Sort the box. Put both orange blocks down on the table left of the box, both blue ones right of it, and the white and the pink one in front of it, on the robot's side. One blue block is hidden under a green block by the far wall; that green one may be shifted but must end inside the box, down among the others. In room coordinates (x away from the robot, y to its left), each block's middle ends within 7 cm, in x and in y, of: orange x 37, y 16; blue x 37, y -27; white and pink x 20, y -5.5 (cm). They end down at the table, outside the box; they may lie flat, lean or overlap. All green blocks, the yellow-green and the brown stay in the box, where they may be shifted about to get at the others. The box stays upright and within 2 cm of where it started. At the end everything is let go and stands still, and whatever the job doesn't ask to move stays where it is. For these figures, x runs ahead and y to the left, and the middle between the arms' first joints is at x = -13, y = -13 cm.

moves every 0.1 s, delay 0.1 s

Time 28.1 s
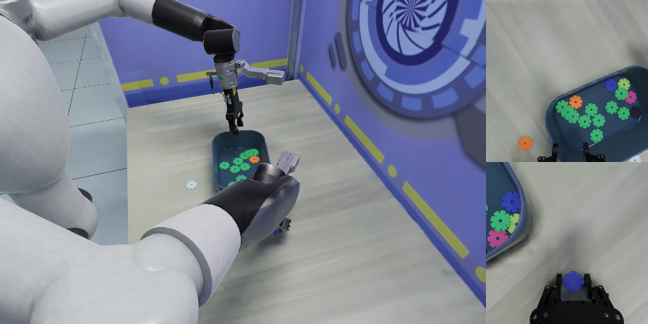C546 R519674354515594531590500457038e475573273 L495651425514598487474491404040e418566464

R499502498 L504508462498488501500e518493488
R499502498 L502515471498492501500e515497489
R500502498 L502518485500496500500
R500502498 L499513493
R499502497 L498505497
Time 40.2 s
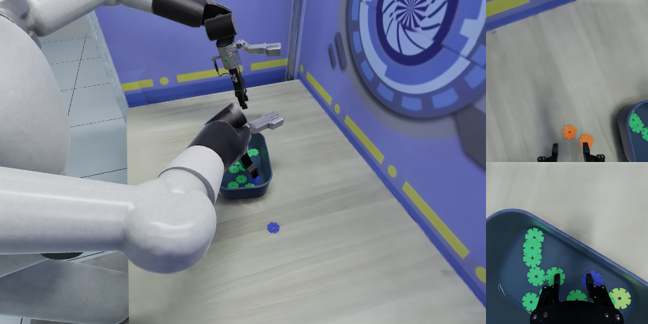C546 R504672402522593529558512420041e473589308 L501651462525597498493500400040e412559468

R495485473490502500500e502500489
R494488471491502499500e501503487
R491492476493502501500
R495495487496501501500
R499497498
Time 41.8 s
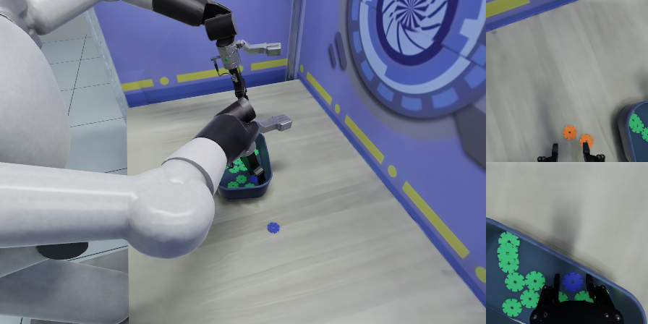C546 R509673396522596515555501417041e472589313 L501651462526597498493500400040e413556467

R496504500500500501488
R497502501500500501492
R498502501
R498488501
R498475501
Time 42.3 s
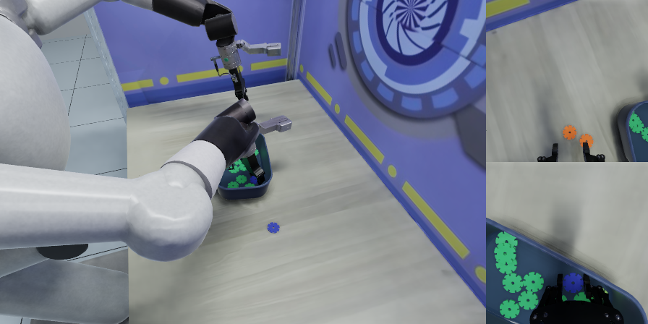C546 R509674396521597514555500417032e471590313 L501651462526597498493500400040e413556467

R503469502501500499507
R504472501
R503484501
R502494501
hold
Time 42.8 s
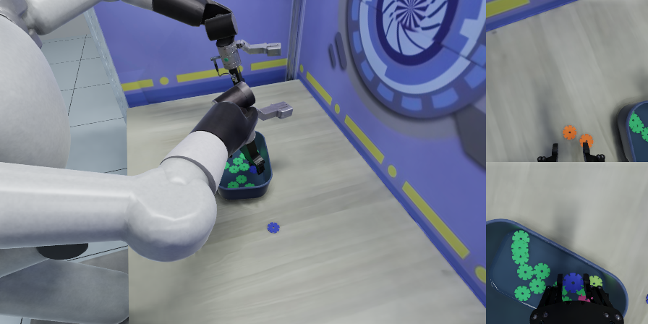C546 R509663396522597515555500417032e473586311 L501651462526597498493500400040e413556467

hold
R504484494500499500500
R507469488500497500500
R523469468500493499500
R533477449500490499500
R540491438500491499500
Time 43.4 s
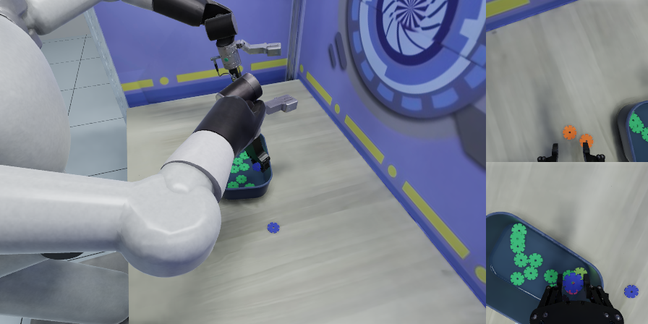C546 R513654387519597516563500422032e476583303 L501651462526597498493500400040e413556467

R537501440500490499500
R528513450500492500500
R521520460500495501500
R513535472500497501500e500496489
R510547479499498500500e500498499
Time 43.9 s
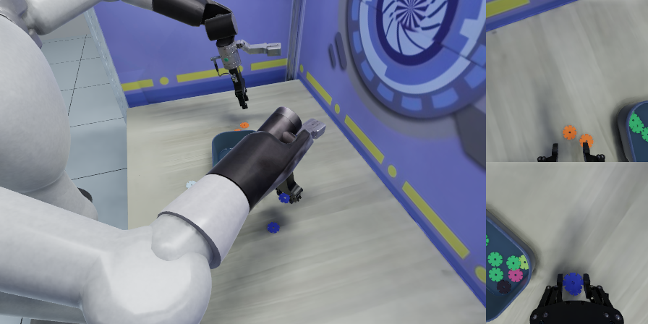C546 R527658363517596521574501433032e476582284 L501651462526597498493500400040e413556467

R507542486498498499500
R501533496
R497520500499500501514
R497511499499500501508
R499504499e502494502
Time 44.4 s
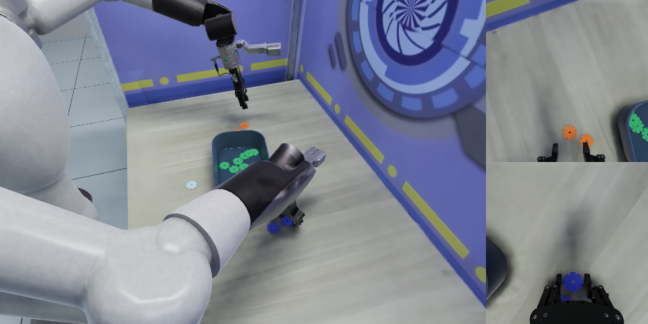C546 R529674359517596520575500434035e475584285 L501651462526597498493500400040e413556467

R499502499e502494502
R499502499
R499502500
R499502500
R499502499
R499502499
R499502499
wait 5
R498486500
R498471501499498500500
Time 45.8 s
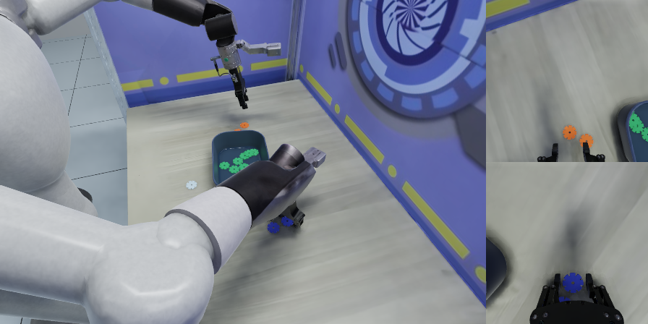C546 R529674359517597519575500434040e476581286 L501651462526597498493500400040e413556467

R496454510498490500500
R490447517496483500500
R487457522495478499500e507457519
R485471524495476498500e505456526
R484480523493473496500
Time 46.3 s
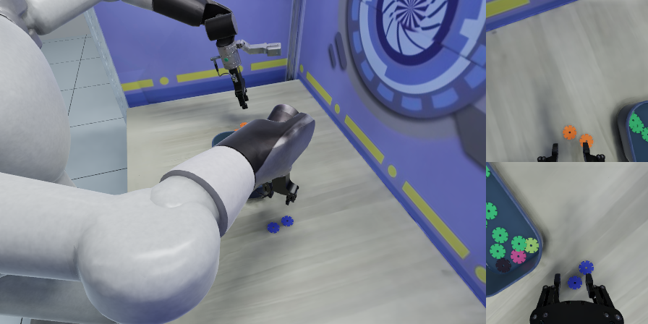C546 R523657364510598517588500452040e478570288 L501651462526597498493500400040e413556467

R480485526492471497500
R476491528491469496500
R477494529492468494500
R477506526493471495500
R479516523493474495500
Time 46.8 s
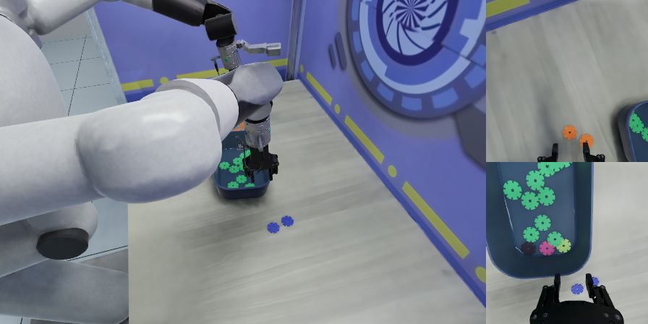C546 R510653378509599507599490510040e478554307 L501651462526597498493500400040e413556467

R487521514496484497500
R493522508499493499500
R499514502
R499505501
R502499501
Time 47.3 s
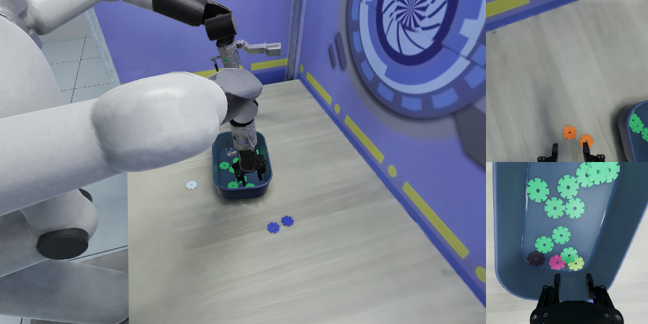C546 R505661383511599504595489530040e476556316 L501651462526597498493500400040e413556467

R502499501
R502499501
R502499501
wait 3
R499510503500496499500
R498522506500492499500
R496529503499494501500
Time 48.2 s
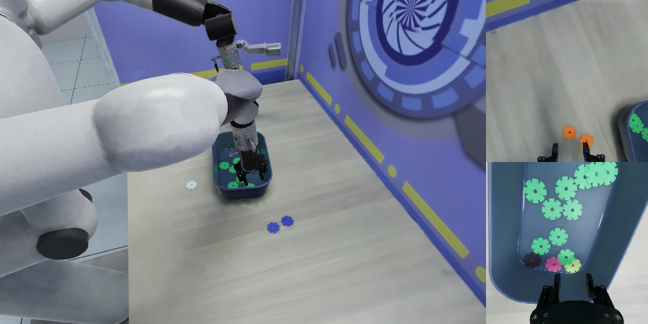C546 R506662384512599505594487532040e476557316 L501651462526597498493500400040e413556467

R497529500e499527503
R497520499e501522497
R493513499
R495505500
R495502502
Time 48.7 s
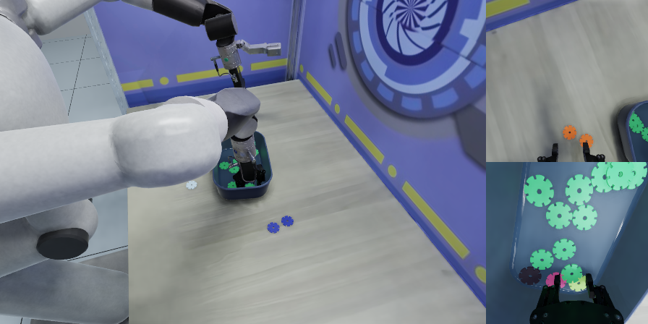C546 R505673385511599505592488538040e475566318 L501651462526597498493500400040e413556467

R493502504
R491502505
R490502506e500509499
R490502506e500510499
R489503505
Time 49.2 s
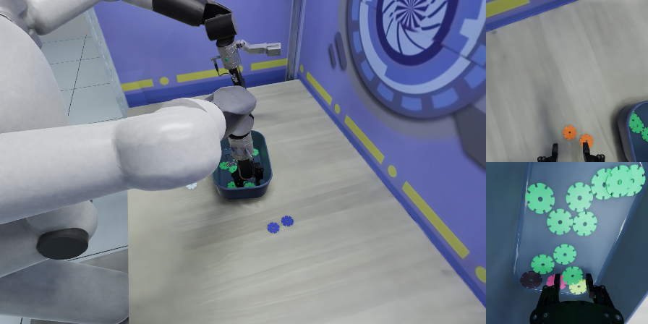C546 R504673387513599505592487538040e475568319 L501651462526597498493500400040e413556467

R491503504
R491502505
R490502506
R490502506
R490502506e499508500
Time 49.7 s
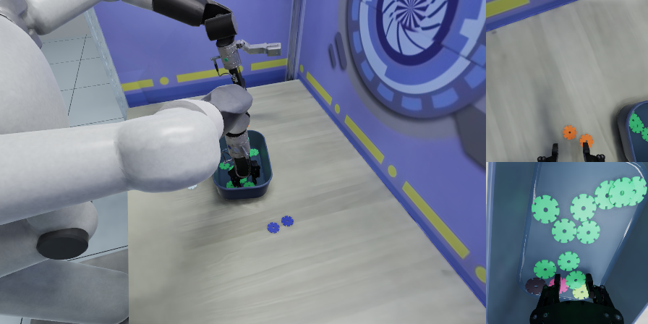C546 R502673389512599504592487537040e474569320 L501651462526597498493500400040e413556467

R490502506e499509500
R489503505
R491502504
R490502505
R490502506
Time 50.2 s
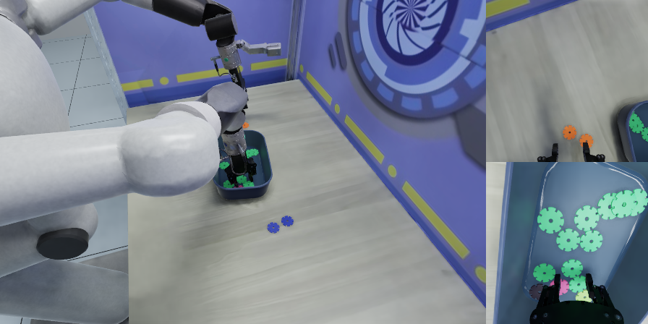C546 R499673392512599505592487537040e474571321 L501651462526597498493500400040e413556467

R490502506
R493494505
R496487503
R498481495504500504500e509494480
R498480487507501507500e513495464
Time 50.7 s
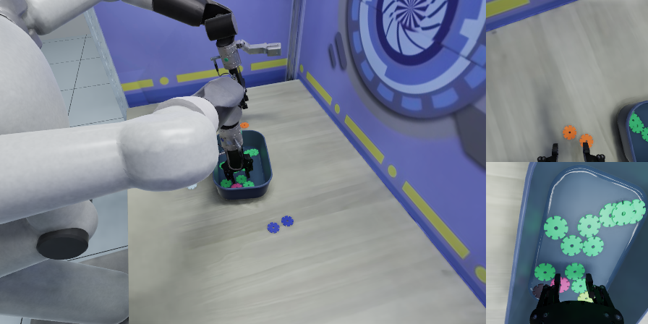C546 R496670394510599506592488538040e474570320 L501651462526597498493500400040e413556467

R500477477510502511500
R497472473512502514500
R501476476510503511500
R501483484507502507500
R498491493503501504500
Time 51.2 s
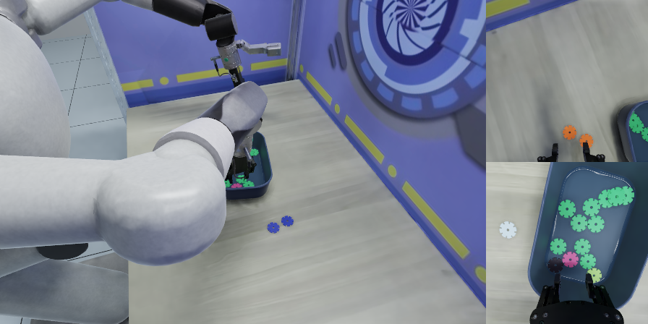C546 R496659384493597522594498534040e479567299 L501651462526597498493500400040e413556467

R499496497
R498498500
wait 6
R500500502500508500500
R500500503500517500500
R498502504501523500500
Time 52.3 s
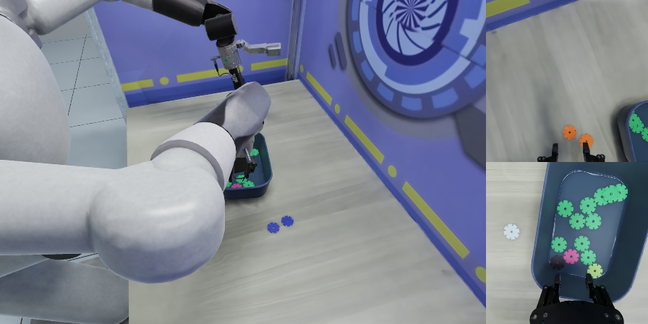C546 R496657383494597525597500525040e479568295 L501651462526597498493500400040e413556467

R497502505501527500500
R495503504501523502500
R494504504501517502500
R497504503500515501500e499505502
R498502503500513500500e500498504
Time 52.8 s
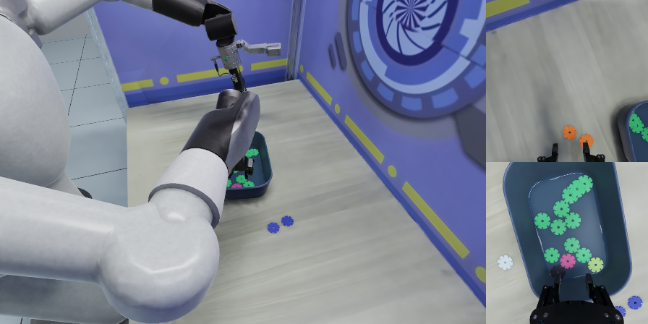C546 R496657385504596526599500487040e477581292 L501651462526597498493500400040e413556467

R501500502500511499500
R500501502500512500500
R497502504500514501500
R496502504500514501500e501495506
R497502505500518500500e504487507
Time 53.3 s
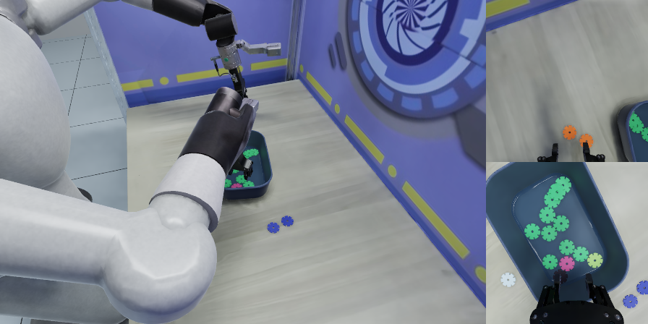C546 R495658386510597524591501459040e476585293 L501651462526597498493500400040e413556467

R504500502499523498500
R499505504499528499500
R498511504499532500500
R495525504499528501500
R496536503500524501500
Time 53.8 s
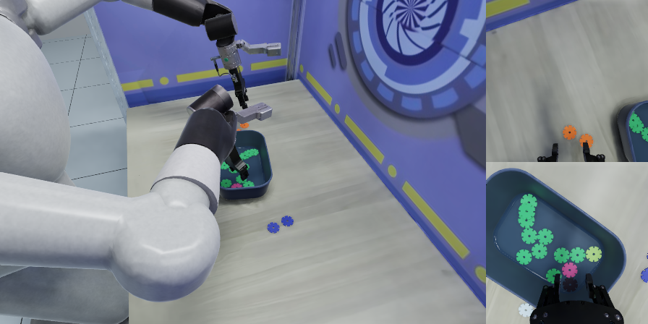C546 R497660388521596516560500420040e476585298 L501651462526597498493500400040e413556467

R496536501500513501500
R496532499499504500500
R498521499
R497512499
R499506499499500500489
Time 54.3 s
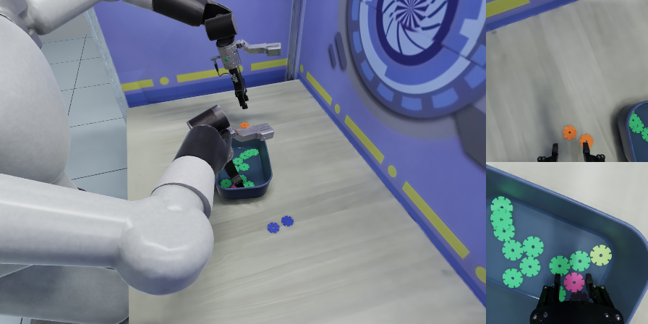C546 R495673388523596513546501411040e472592303 L501651462526597498493500400040e413556467

R499504499499500500489
R499503499500500500493
R499502499
R499488499
R499475499
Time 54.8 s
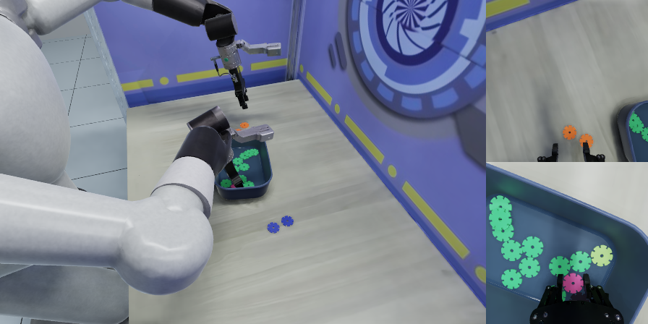C546 R495673388523597512546500411032e472592303 L501651462526597498493500400040e413556467

R503470501
R504474501
R503486501
R502495501
hold
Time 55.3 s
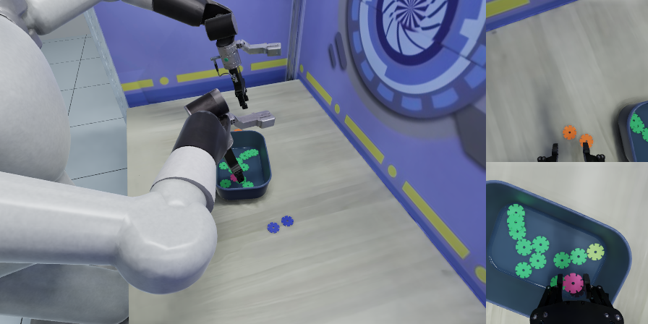C546 R496663389523596513546501411032e474588301 L501651462526597498493500400040e413556467

hold
R495486498499498500500
R489471496499495500500
R468470492501483499500
R448477485501473499500
R439499480500470500500
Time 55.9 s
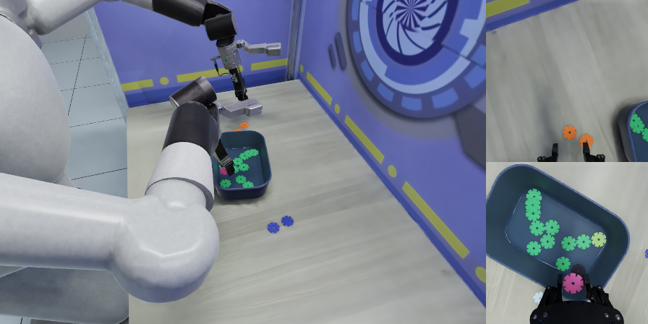C546 R485653386521596516561500421032e476585297 L501651462526597498493500400040e413556467

R440516480500470500500e502492481
R460540485499481500500e499503491
R486554491498493499500
R494549494
R494535496
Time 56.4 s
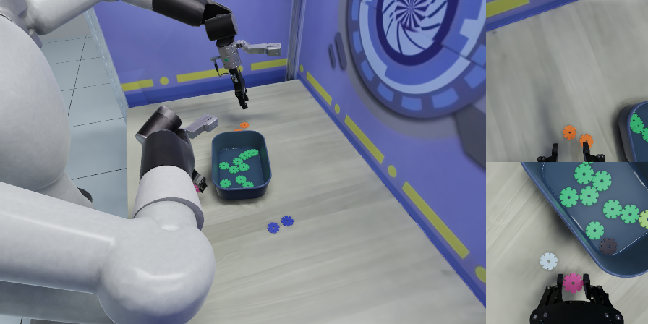C546 R466667381515596522584499446032e475586290 L501651462526597498493500400040e413556467

R498519499500500501509
R497511498500500501509
R499505499500500500506
R499503499
R500502499
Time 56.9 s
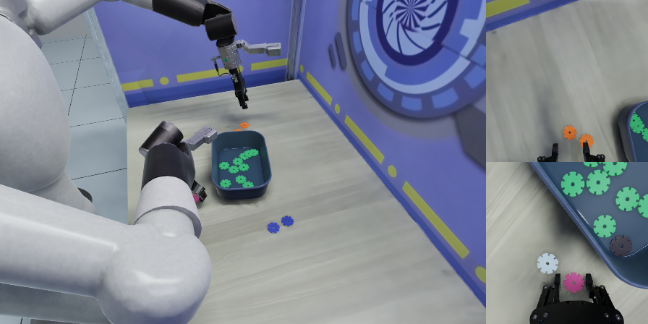C546 R465674380514597522584500446039e473590291 L501651462526597498493500400040e413556467

R500502499
R500502499
R500502499
R500502499
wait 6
R500487499
R500473499
R502454502
R502445502
R503454503
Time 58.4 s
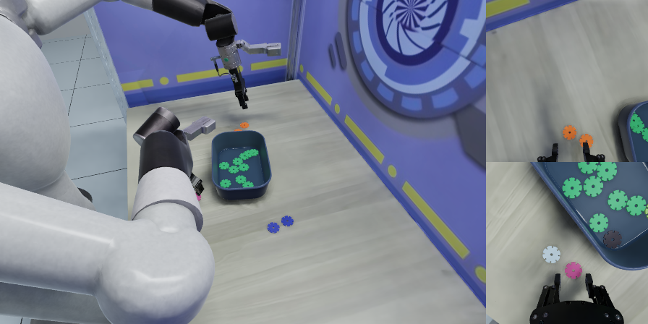C546 R464663379513597521584501445039e475585290 L501651462526597498493500400040e413556467

R504468503e508469503
R502484501e505477503
R504492501
hold
hold
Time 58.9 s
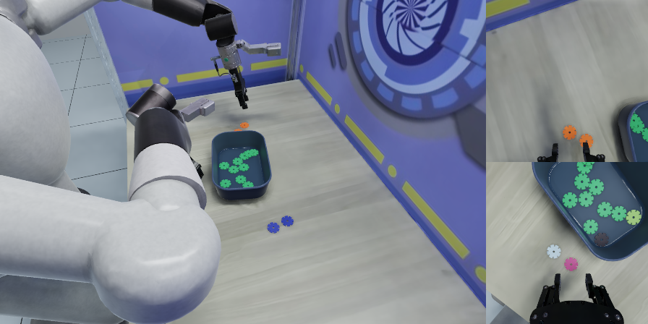C546 R465652380514597522584500445039e478576290 L501651462526597498493500400040e413556467

hold
hold
hold
hold
hold
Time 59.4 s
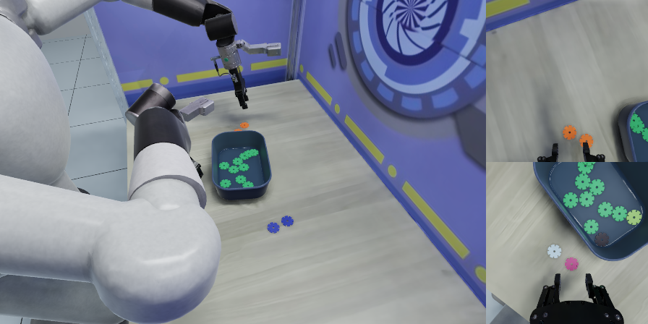C546 R465652380514597522584500446039e478576290 L501651462526597498493500400040e413556467

hold
hold
hold
hold
hold
